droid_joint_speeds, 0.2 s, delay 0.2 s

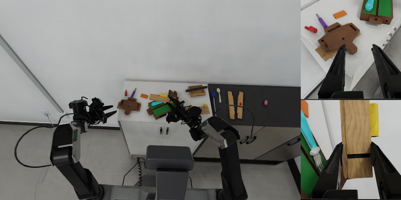R joints 29 128 -50 -80 11 -74, 454 -41 135, 76 65 0, 20 -24 95, 38. L joints 12 100 -44 -21 -56 32, 380 267 143, 60 -72 -36, -76 -65 1, 37. Camera -84 50 927, 56 2 -83, 3 -100 0

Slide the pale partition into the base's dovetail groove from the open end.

[0.15, 0.15, -0.41, 0.29, 0.18, -0.35, 1.00, 0.07, 0.26, -0.09, -0.19, -0.48, 0.15, 0.66]
